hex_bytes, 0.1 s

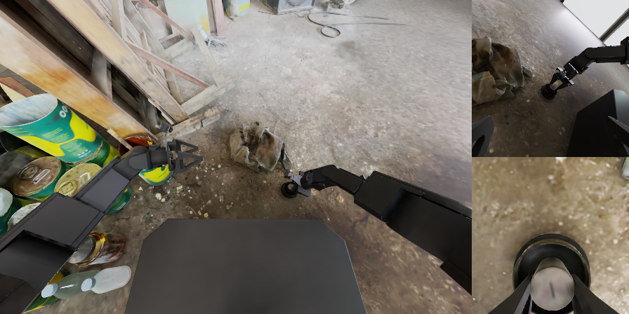R 273 739 258, -33 94 10, 31 1 95, 33. L -132 461 282, 93 26 25, 35 -56 -75, 99. Base. Camera 785, 0 86 50, 100 0 0

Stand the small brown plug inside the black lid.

800800800800800800FFF800800800800800800006800800800
